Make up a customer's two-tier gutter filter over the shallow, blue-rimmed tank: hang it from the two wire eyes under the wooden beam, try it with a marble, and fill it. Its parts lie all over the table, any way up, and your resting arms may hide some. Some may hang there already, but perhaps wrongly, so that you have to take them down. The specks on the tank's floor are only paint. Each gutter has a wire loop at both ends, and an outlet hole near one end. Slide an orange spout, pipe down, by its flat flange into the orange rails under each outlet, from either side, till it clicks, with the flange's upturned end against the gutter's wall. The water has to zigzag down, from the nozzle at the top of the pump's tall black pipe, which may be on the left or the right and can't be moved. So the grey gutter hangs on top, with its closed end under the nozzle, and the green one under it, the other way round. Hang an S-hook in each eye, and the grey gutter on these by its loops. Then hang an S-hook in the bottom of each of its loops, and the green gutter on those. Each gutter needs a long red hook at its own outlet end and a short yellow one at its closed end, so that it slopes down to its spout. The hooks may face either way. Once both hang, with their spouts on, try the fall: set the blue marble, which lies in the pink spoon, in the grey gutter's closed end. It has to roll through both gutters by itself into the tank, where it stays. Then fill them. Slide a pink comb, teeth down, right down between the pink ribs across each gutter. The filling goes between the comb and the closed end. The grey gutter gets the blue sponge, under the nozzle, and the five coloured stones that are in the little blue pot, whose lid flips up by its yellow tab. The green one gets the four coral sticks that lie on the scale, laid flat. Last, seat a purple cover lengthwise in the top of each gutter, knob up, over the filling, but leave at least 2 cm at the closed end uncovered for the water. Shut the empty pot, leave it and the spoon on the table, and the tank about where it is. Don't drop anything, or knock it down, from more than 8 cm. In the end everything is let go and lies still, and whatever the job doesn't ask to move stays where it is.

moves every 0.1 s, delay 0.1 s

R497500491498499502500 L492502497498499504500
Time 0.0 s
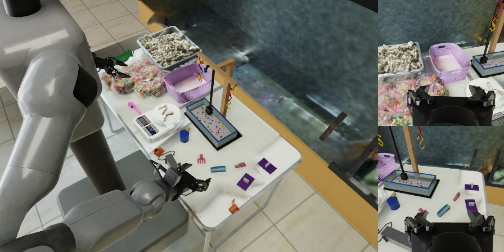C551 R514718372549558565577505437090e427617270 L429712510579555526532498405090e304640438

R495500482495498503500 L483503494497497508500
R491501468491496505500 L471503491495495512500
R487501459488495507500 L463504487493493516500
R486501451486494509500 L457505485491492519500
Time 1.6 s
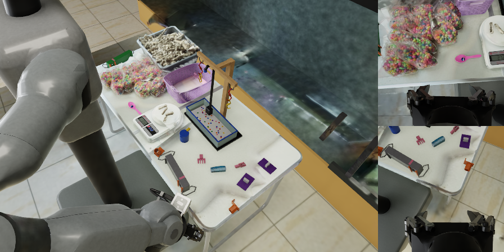C551 R501718322515593533587503452090e430583266 L390720497528595517555498417090e294605464

hold
hold
hold
R504500501500499499500e505498500
R515499506500496496500e517496500
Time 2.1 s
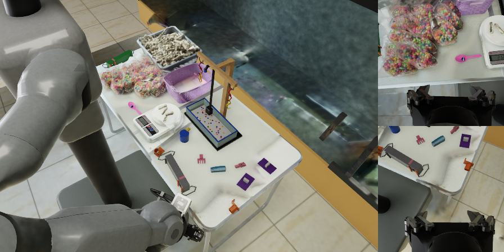C551 R501718322515593533588503452090e432582266 L390720497528595517555499416090e294603466

R531498516501492491500e534493500
R543498530503488488500e551493502
R547499546506486486500e565496506
R547499566511486485500e575501512
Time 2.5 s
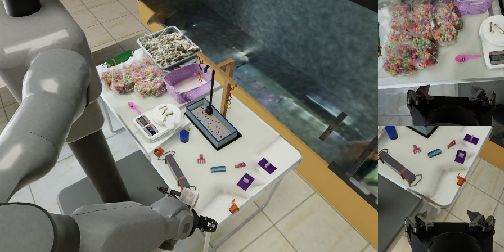C551 R515717330524589538592491462090e446581267 L390720497528595517555499416090e294603466

R538501584515486486500e581510519
R525501598519488489500e581521526
R510501607523491492500e576533532
R498500608526495496500e568543537
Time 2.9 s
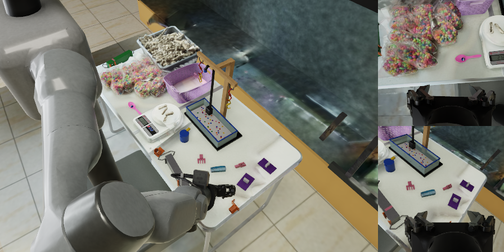C551 R531714364534570562594479472090e474585275 L390720497528595517555499416090e294603466

R486500601527499500500e557550539
R479500588527503503500e544554538
R475501573524505506500e532553536
R477502556520506507500e520547530
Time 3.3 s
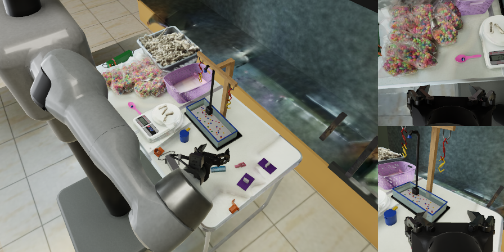C551 R529712400538541583592489463090e495603289 L390720497528595517555499416090e294603466

R481502539515506507500e512537523
R488503522508504505500e506523514
R494502509503502502500e502510506
R500500502
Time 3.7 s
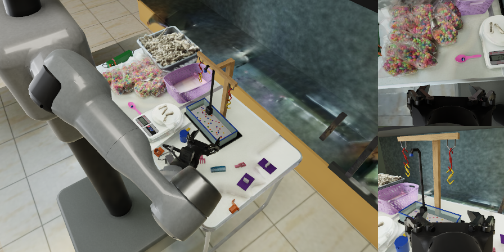C551 R523712413541529586590503456090e500615297 L390720497528595517555499416090e294603466

hold
hold
hold
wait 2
R505499504499494500460 L510498498500499498460
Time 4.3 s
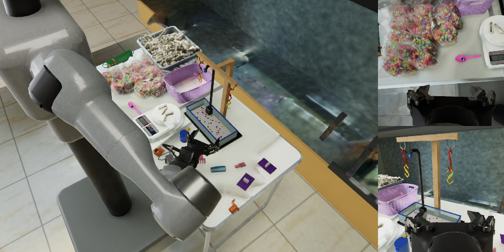C551 R523712413541529586590504456090e500616297 L390720497528595517555499416090e294604466

R510498507498489500460 L520497496500499496460
R526494509496483498460 L537494492499498492460e509505523
R532492513495478498460 L547492491498497489460e513506532
R542489515495475497469 L552491489498498488469
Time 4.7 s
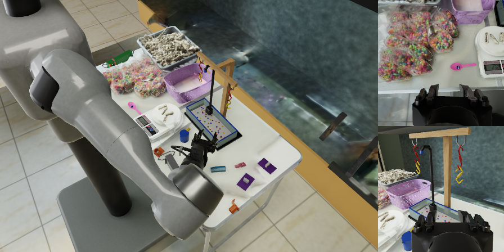C551 R525713417521533592597504476043e501613297 L400718496534592517558494419042e296606471

R543488518495474497481 L554492489497498488482
R544488520495474497494 L557491488497498487495e519521528
R542487523495473497500e524515540 L556490490498497487500e521521528
R539488523496474497500e525518550 L553492489498498488500
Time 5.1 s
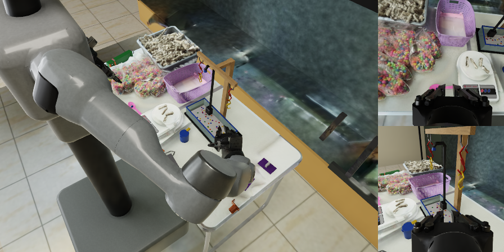C551 R537711423485541590599503516019e507612306 L422714492550585516559481421019e303615480

R536489523497476498500 L554492489498497488500
R529493521497481498500 L555492491498497488500
R526493521497484498500 L556491490497497487500
R517495516498488499500 L556491491498496487500
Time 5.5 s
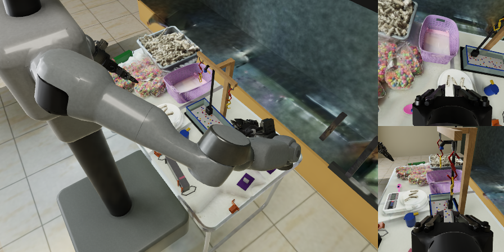C551 R548709429457547578589504546019e515619326 L444711488563576516558469424019e310630482

R515495514499492499500 L555492490498496487500
R507497508500496500500 L556492489497497487500
R505497506 L555492490497497487500
R501498502 L555491491498497487500
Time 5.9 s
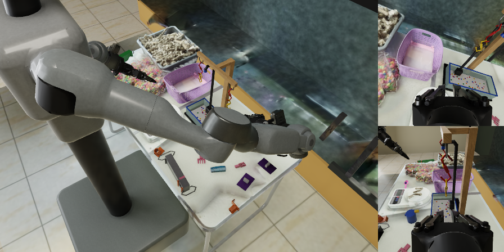C551 R552708433450548572583504555019e518623341 L466707485575564518555456429019e321648476

R501498501 L555492490498497488500
R500498501 L553492490498497489500
R500498501 L550493490498498489500
L542495492498498490500
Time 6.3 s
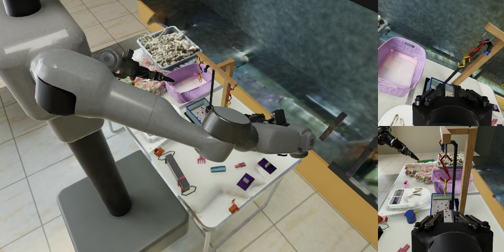C551 R553707433450548572583504555019e518623341 L487703482584551520550446432019e334662469

L534497494498498492500e526519483
L525497494499499495500e520514486
L519497496499499496500
L511498498
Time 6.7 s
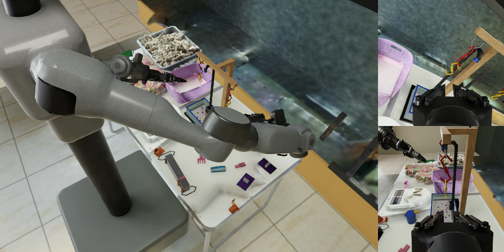C551 R552707433450548572583504555019e518623341 L499701480588543522546440435019e343669464

L505500498
L502499498
L502498498
L502498498
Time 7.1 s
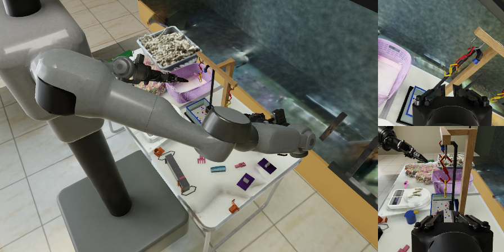C551 R553707433450548572583504555019e518623341 L501701480588542522545439435019e344670463

L502498498
L502498498
L502499498
hold
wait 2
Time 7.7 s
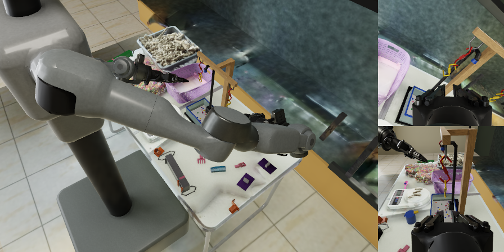C551 R553707433450548572583504555019e518623341 L501701479588541522545439435019e345670463

hold
L508499506500501500500
L517498511499502500500
L524497517499503500500
L527499520500503501500
L525503516
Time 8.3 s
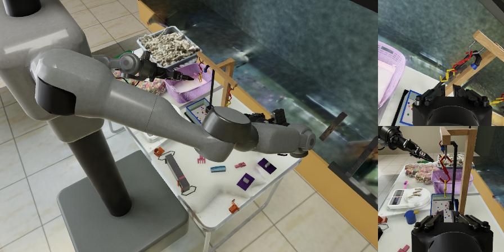C551 R553707433450548572583504555019e518623341 L508700483589542518542438434019e351671466

L522506510
L515509503
L511507503
L505504502500500500481
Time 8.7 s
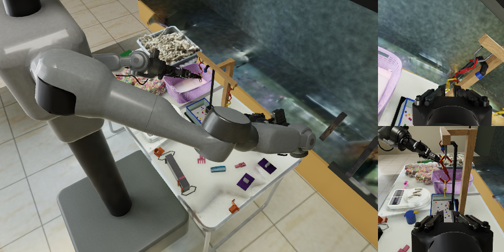C551 R553707433450548572583504555019e518623341 L516702486589542518542438433019e359673468

L502502501500500500481
L499501500500500500490
L499501500500500500493
L500500500500500500493
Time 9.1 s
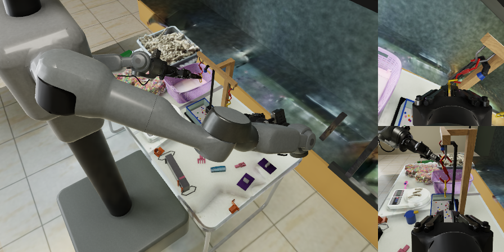C551 R553707433450548572583504555019e518623341 L517703487589542518542438433007e360673468

L499501500500500500493
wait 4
L499498499
L499494499
L497491498
L495491497
L493493497
L492493496
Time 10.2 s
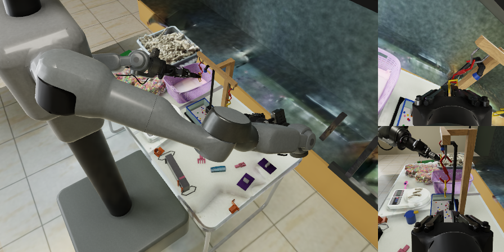C551 R553707433450548572583504555019e518623341 L516700486589542517542438433007e359673468

L490495495
L488496493
L487498493
L488498494
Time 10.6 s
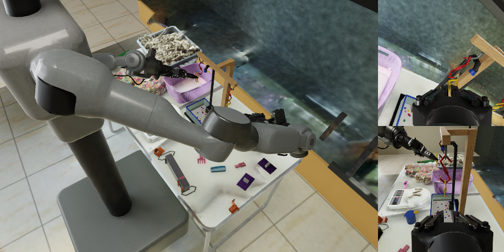C551 R553707433450548572583504555019e518623341 L513699483589542517542438433007e356672467

L493498497
L498498500
L500498501
L500498502
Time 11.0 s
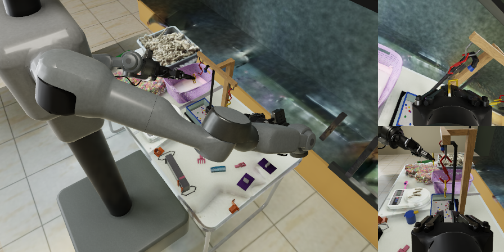C551 R553707433450548572583504555019e518623341 L510699481589542517542438433008e353672466

L500499502
L500499501
L500499501
L500499501
L500499501
L500499501
L500499501
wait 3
L498506493496498504493
L497514486492497508493
L497522470485496512493
L495530463481494516493
L496531458479494518493
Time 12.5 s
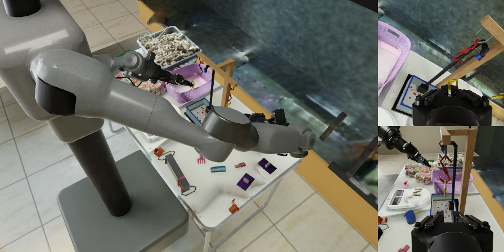C551 R553707433450548572583504555019e518623341 L507707474581557515555437446008e357675460

L495534459479494519493e531508482
L495536460479493519493e532506490
L494538459479493520493
L495537455478493520493
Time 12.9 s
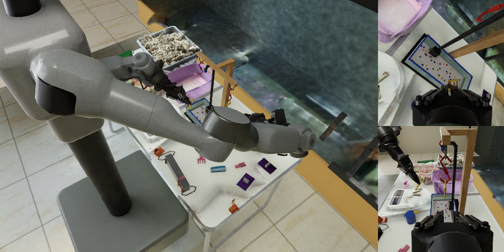C551 R553707433450548572583504555019e518623341 L504720460563577503574441468008e368678452

L494537458478493520493e534501493
L493539459478493520493e533499503
L492540462480494521493
L492540457479494521493
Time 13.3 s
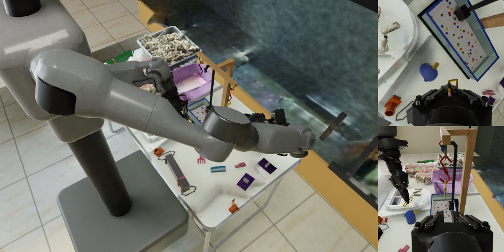C551 R553707433450548572583504555019e518623341 L501735443540590481591458493008e381679448

L493538458478493521493e534495507
L492537463480493519493e530493519
L491537470484495518493
L492535480490497512493
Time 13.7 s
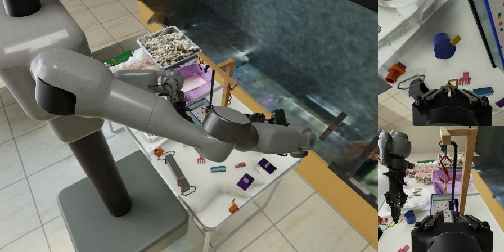C551 R553707433450548572583504555019e518623341 L498750424516587453599489513008e395677449

L496531488495498507493e516494512
L497525494498500503493e510495514
L497523500
L498518501
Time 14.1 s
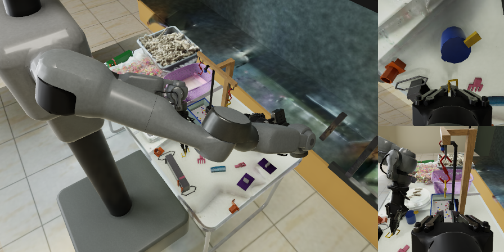C551 R553707433450548572583504555019e518623341 L497761419510584447599498516008e401675454

L499513499
L501505497e504497512
L500501498e502497512
L499502502
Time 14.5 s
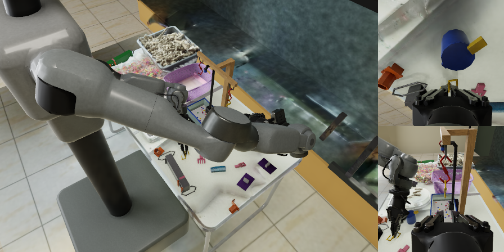C551 R553707433450548572583504555019e518623341 L497765419510584447599498516008e403674456

hold
hold
hold
L500500499500500500514
L500500499500500500512
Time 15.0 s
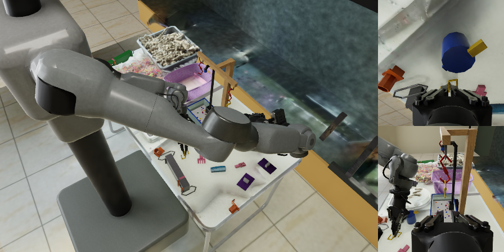C551 R553707433450548572583504555019e518623341 L497766419510585447599498515008e403674457

L500500499500500500510
hold
hold
hold
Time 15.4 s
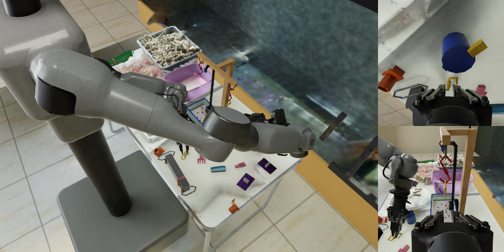C551 R553707433450548572583504555019e518623341 L497766419510585447599498515018e403674458

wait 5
L499492504
L498484509
L499476516501501499500
L499473520501502498500e491495531
L501468523505511491500e491491542
